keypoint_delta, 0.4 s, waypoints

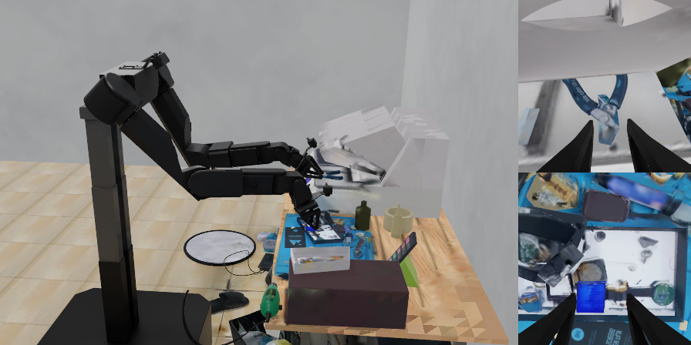R 182 806 1705, 37 92 8, 25 -1 -97, 50. L 227 714 1935, 86 49 -13, -15 0 -99, 33. Camera 846, 0 34 94, 100 0 0

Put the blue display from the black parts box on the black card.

R499517510496500505498501496 L469481505500500495501500504
